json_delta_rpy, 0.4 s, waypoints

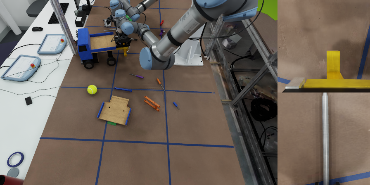R 602 -234 23, -10 3 -100, -23 -97 0, 31. L 542 13 76, -2 -1 -100, 97 23 -2, 20. Camera 379 1118 998, 2 -57 -82, -100 -3 0

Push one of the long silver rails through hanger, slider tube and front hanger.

{"right": {"position": {"x": -0.6, "y": 1.8, "z": -6.7}, "rotation": {"roll": 0.2, "pitch": 0.1, "yaw": 0.1}}, "left": {"position": {"x": -0.1, "y": 0.2, "z": -0.1}, "grip": 0.00}}
